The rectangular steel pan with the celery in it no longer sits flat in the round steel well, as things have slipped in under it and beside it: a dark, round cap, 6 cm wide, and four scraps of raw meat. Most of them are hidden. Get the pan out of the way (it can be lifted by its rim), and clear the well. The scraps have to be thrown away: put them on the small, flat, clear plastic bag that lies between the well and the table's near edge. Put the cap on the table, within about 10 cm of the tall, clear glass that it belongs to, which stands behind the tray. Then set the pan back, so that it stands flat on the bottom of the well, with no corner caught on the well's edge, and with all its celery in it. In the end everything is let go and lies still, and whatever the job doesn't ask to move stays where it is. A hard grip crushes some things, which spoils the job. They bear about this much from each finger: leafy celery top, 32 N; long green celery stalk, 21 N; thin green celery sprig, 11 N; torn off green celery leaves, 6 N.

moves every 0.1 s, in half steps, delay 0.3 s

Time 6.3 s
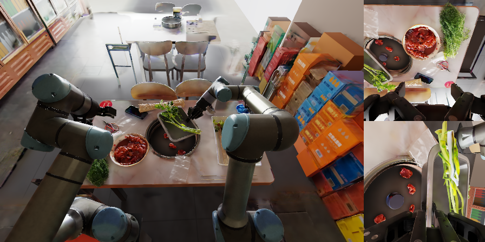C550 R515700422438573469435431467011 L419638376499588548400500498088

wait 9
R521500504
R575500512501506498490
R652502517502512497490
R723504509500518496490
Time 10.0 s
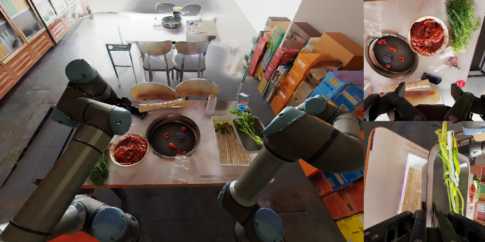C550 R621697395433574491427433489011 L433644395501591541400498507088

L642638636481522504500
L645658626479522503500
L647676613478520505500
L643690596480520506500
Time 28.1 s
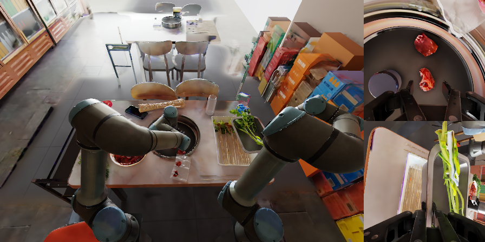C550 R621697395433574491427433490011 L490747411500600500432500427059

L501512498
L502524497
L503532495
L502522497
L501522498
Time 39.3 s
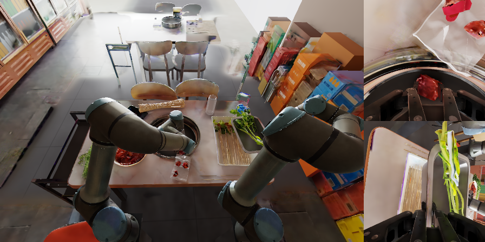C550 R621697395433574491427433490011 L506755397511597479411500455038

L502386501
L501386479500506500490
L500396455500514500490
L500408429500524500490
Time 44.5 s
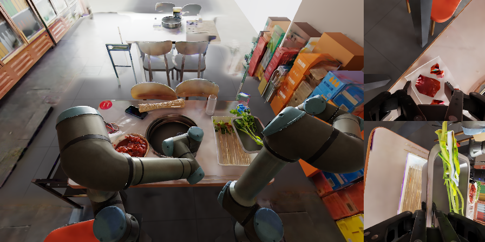C550 R621697395433574491427433490011 L507732356482597484434500575067

L499460547506502494500
L499482521
hold
hold
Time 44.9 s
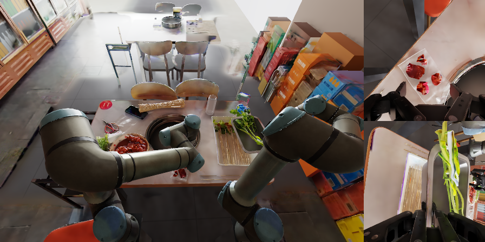C550 R621697395433574491427433490011 L507721368488599489436500576085

hold
L507506526501500498500
L522524594503502492500
L532556683506504487500
L517588751511506483500
L488612773514508485500
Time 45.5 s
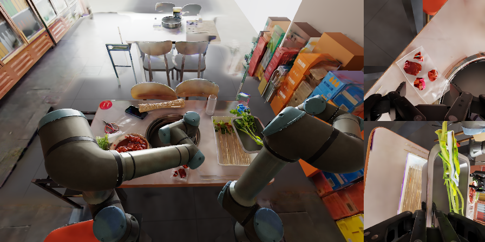C550 R621697395433574491427433490011 L507721371489599490436500577085

L460614746515506488500
L457586667509504494500
L476544577
L494512517
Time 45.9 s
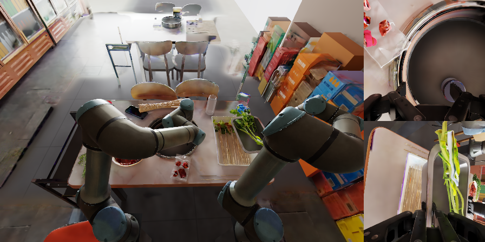C550 R621697395433574491427433490011 L508739420499600498439501579085

hold
hold
hold
L501514498
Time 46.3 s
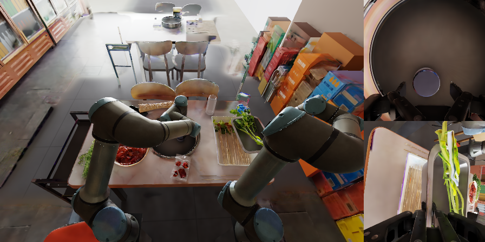C550 R621697395433574491427433490011 L505745429500600500440500580085

L502526497
L502534497
L502522497
L501524498
L501528498
L500534500
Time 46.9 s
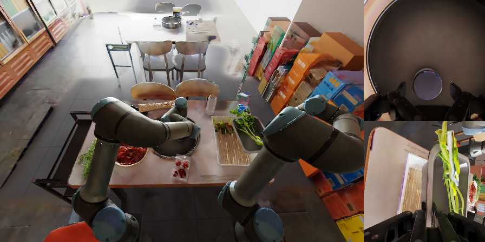C550 R621697395433574491427433490011 L505749429500600500440500580085

L500522500502500501460
L500512500502500501460
L498504499500500500460
L498502499500500500460
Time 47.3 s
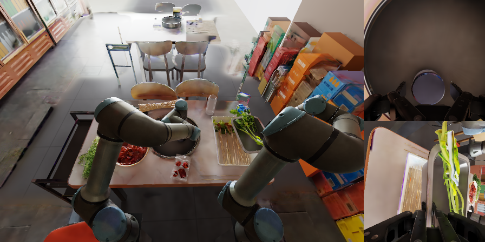C550 R621697395433574491427433490011 L505753429500600500440500580084

L498502499500500500460
L498502499500500500460
L498470499500500500460
L500438500
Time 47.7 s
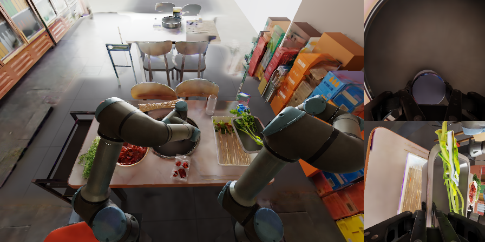C550 R621697395433574491427433490011 L505754429500600500440500580063

L515412521
L531412541
L542418557
L546422559
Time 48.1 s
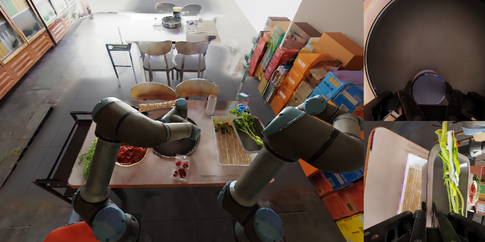C550 R621697395433574491427433490011 L505745429500600500440500580063

L548428563
L546430562
L531456538
L512482515
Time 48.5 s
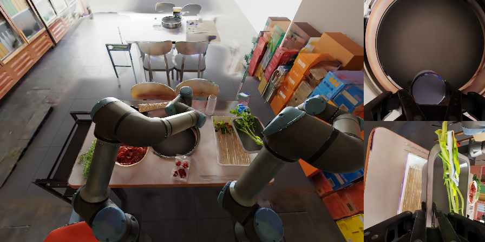C550 R621697395433574491427433490011 L514731440500600501440499580063

hold
hold
hold
hold
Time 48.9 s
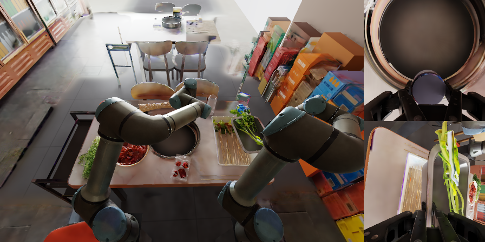C550 R621697395433574491427433490011 L517725445500600501440499580063

L505500508
L517502525
L536506548
L550510567
L559514579
L563520584
L561526583
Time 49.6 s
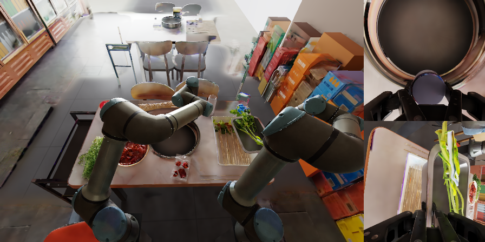C550 R621697395433574491427433490011 L523726452500600501440499580063

L557530575
L550530564
L539528550
L527524536
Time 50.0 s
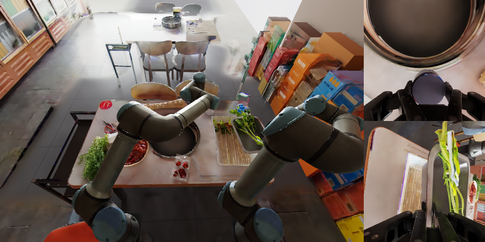C550 R621697395433574491427433490011 L533729466500600501440499580063

L515516521
L506508509
L502504501
hold
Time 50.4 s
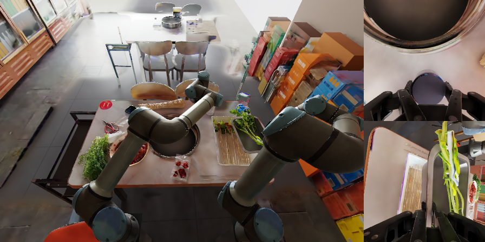C550 R621697395433574491427433490011 L540733475500600501440499580063

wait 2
L500512500497500501490
L500524500
L500528500
L497526501
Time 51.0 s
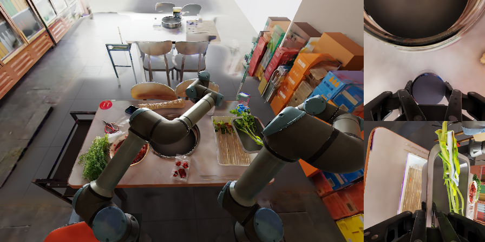C550 R621697395433574491427433490011 L540734476500600501440500580063

L498518499498500499516
L498512499498500499516
L499504502500500500516
L499502502500500500513
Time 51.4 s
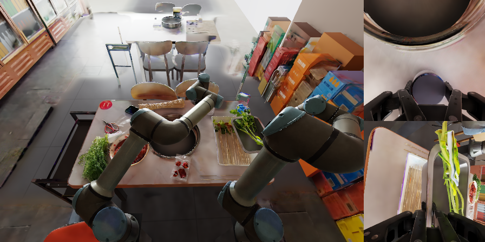C550 R621697395433574491427433490011 L541738475500600499440500580063

L499466502
L500432500
L476400497
L458392492
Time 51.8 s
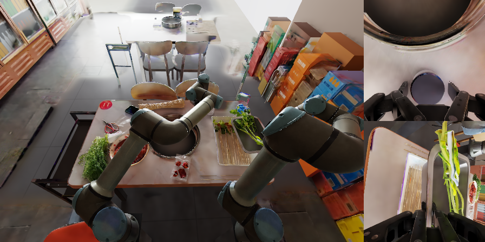C550 R621697395433574491427433490011 L541739475500600499440501580079

L425398484
L413410481
L400416480500494500508
L401418481502486501508
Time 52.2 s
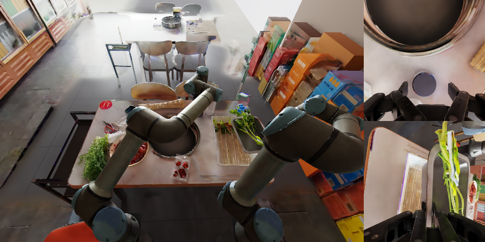C550 R621697395433574491427433490011 L534721474500600499440501580079

L400418482502478501508
L400420482500476500500
L399420484500476500500
L398422481500476500500
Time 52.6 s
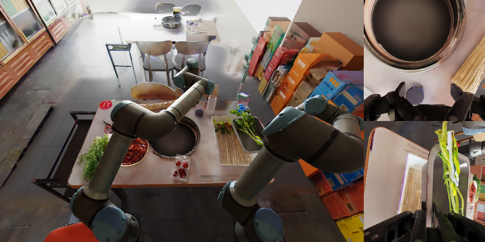C550 R621697395433574491427433490011 L518709470500600499436501577087

L398420481502476501500
L398420481501474498500
L397420483500474500500
L397420483500474500500
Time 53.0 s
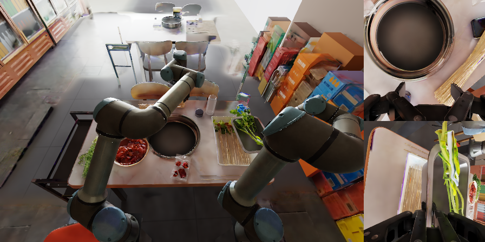C550 R621697395433574491427433490011 L500695467499600499425500566087

L400422482500476500500
L400420482501476498500
L398422481500476500500
L398420481502476501500
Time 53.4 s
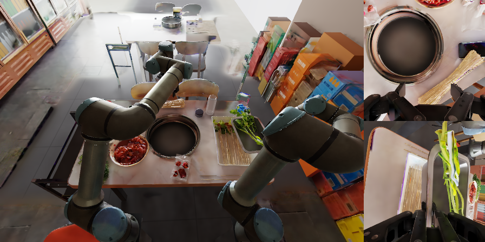C550 R621697395433574491427433490011 L479680464500600499414500551087

L398420481502476501500
L398420481501476498500
L436448489500484500500
L473474495500494500500
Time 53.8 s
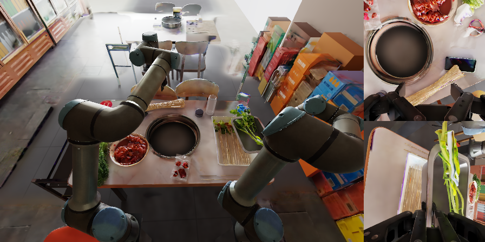C550 R621697395433574491427433490011 L463668461500600499408500539087

L500496500
hold
hold
hold
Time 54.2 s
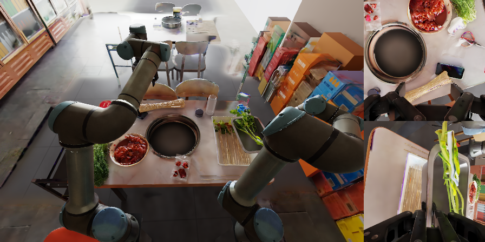C550 R621697395433574491427433490011 L453660459500600499405500532087

hold
R489504510
R459512536500498500490
R408526572499494497490
R354536602499490494490
R302542617501488494490
R256544614502488497490
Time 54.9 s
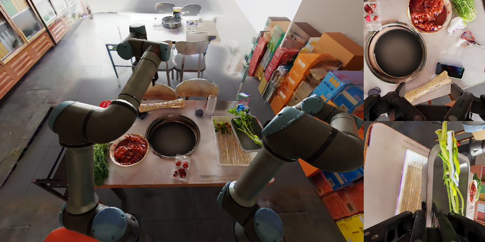C550 R615699401434574490427433489011 L453660459500600499405500532087

R220546597501486498490
R197544566499484502490
R303526532500490500490
R305522510501490503490
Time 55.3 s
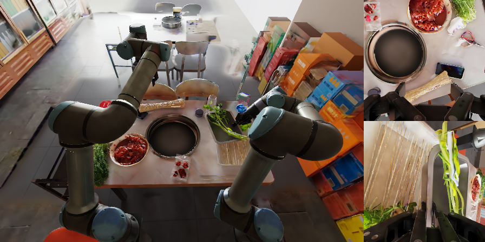C550 R580706419437576486426435483011 L453660459500600499405500532087

R293522496500490504490
R236526477499484506490
R299518471497488505490
R372510474498492503490
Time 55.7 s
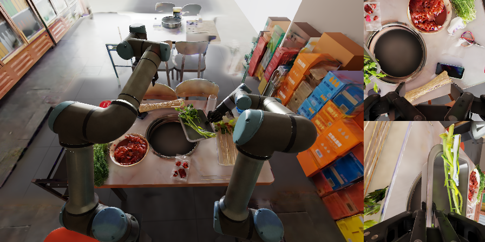C550 R531712425437575480428434477011 L453660459500600499405500532087

R444504488
R486500496
hold
hold
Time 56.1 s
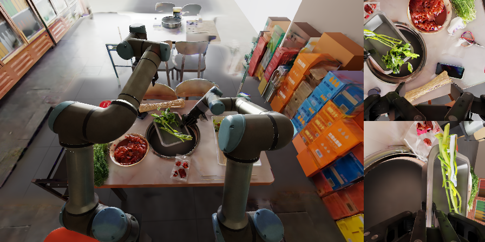C550 R504715421437574475431432474011 L453660459500600499405500532087

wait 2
R501512506
R501522510501502498490
R503532514
R503532514
R502528508
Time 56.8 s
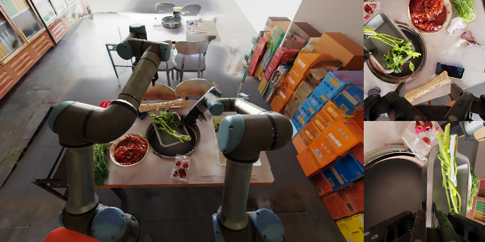C550 R504716421437574476431432474011 L453660459500600499405500532087

R503524511501502498490
R503524514
R503532514
R503532514501502498490
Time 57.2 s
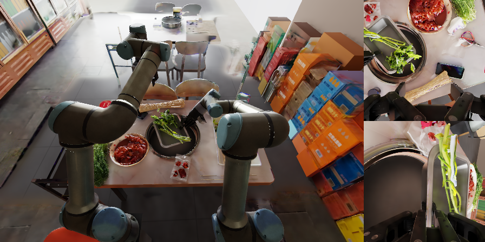C550 R504721423437574476431433474011 L453660459500600499405500532087

R503528514
R503528514
R504532512498502499490
R505532515
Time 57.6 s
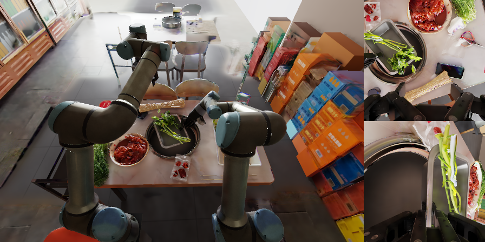C550 R504726425437575478430434474011 L453660459500600499405500532087

R505532515501504498490
R503528514
R504528512
R505530510
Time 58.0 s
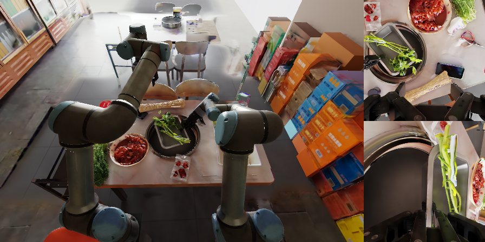C550 R505732428438575478429434475011 L453660459500600499405500532087

R505532515501502498490
R503532514
R503522511
R503520507501500494490
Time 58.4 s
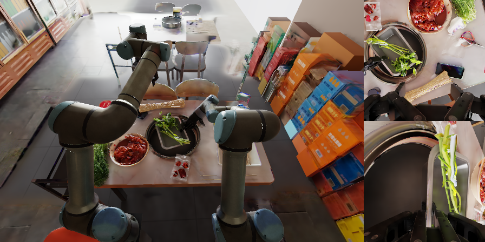C550 R505737430438575480429434476011 L453660459500600499405500532087

R503522507504500490490
R502528504504500486490
R502528501503500488490
R503530499503500488490
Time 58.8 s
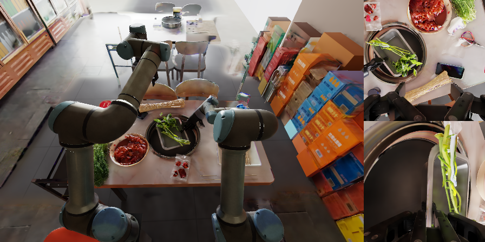C550 R506742431440578481426437476011 L453660459500600499405500532087

R503530499505500489490
R503528499504500486490
R502528497504500486490
R501520498501500491518
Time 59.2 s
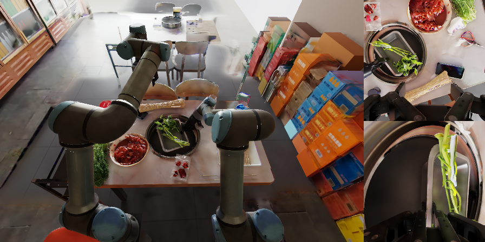C550 R506746432446582483422443474012 L453660459500600499405500532087

R500512500499500497518
R501506498498500499518
R500504500500500500509
hold
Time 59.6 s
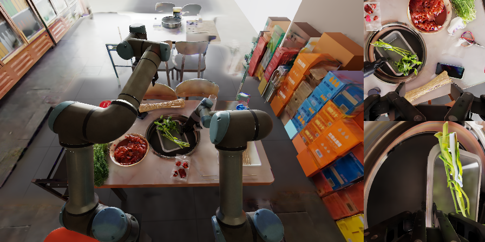C550 R506749432451586485419449473017 L453660459500600499405500532087

hold
R511480502
R523458505
R531438510
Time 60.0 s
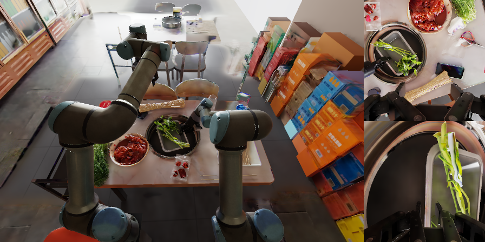C550 R506750432451586485419448473030 L453660459500600499405500532087

R532434513
R530420512
R530404512
R526388507503500499540
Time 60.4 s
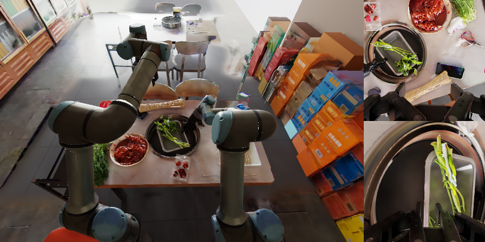C550 R510743432451586484419448474030 L453660459500600499405500532087

R525382501503500499540
R521378497500500500540
R519376496500500500540
R511420497500500500530
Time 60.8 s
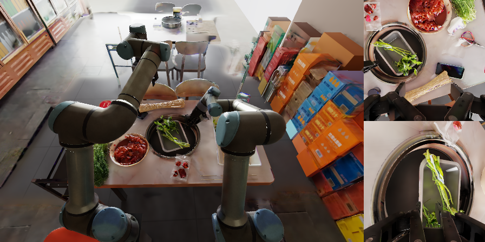C550 R515726433451586484419448473037 L453660459500600499405500532087

R506464499503500499517
hold
hold
hold
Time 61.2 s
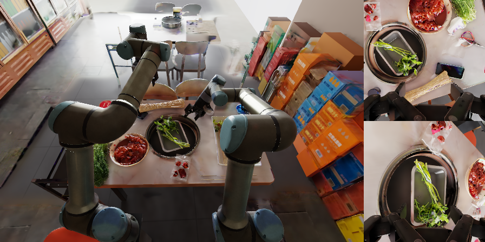C550 R518708433451586484419448473087 L453660459500600499405500532087

hold
hold
hold
hold
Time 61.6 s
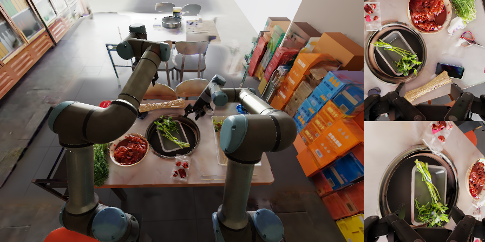C550 R518708433451586485418449473088 L453660459500600499405500532087

hold
hold
hold
hold
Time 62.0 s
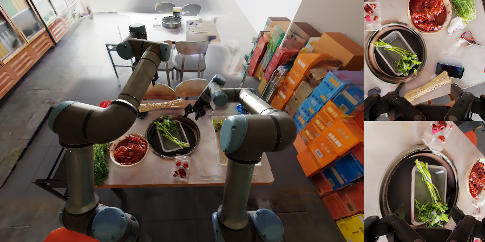C550 R518708433451586485418449473088 L453660459500600499405500532087

hold
hold
hold
hold
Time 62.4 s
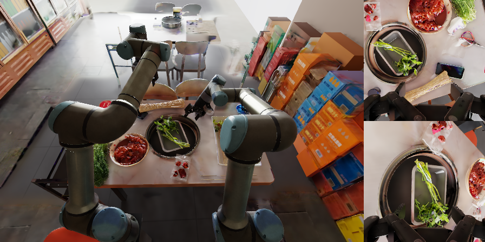C550 R518708433451586485418449473088 L453660459500600499405500532087

done
